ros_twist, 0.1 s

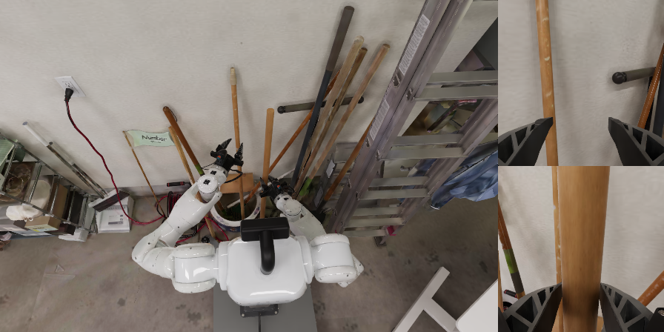R 479 -59 752, 86 42 -28, 42 -90 -8, 31. L 533 75 1002, 89 -45 -10, -45 -89 5, 55. Camera -143 42 2003, 49 -2 -87, -6 -100 -1

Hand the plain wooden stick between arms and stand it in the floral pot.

right_twist: {linear: {x: 0.005, y: 0.061, z: 0.231}, angular: {x: 0.00, y: -0.08, z: 0.16}}
right_gripper: {position: 0.000}
left_twist: {linear: {x: -0.088, y: -0.022, z: 0.161}, angular: {x: 0.02, y: -0.17, z: -0.12}}
left_gripper: {position: 0.056}
